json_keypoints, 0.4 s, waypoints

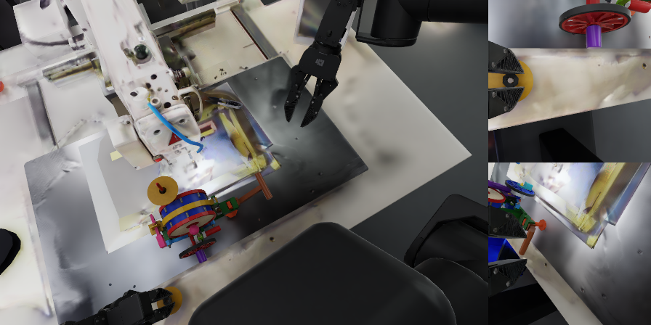R 370 -257 231, -30 43 -85, -81 -59 -2, 27. L 178 203 35, -5 -49 -87, -100 8 1, 18. Camera 137 14 757, 35 -19 -92, -47 -88 0
{"right": {"points": [406.0, -308.3, 333.9, 389.4, -243.0, 231.8, 351.3, -271.0, 231.1]}, "left": {"points": [183.7, 262.4, 139.6, 158.4, 204.6, 35.7, 196.8, 201.6, 35.1]}}

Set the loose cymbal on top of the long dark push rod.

{"right": {"points": [405.9, -308.3, 333.7, 389.4, -242.9, 231.6, 350.8, -271.4, 230.9]}, "left": {"points": [249.9, 244.5, 278.5, 236.0, 193.9, 170.1, 256.0, 193.2, 169.7]}}
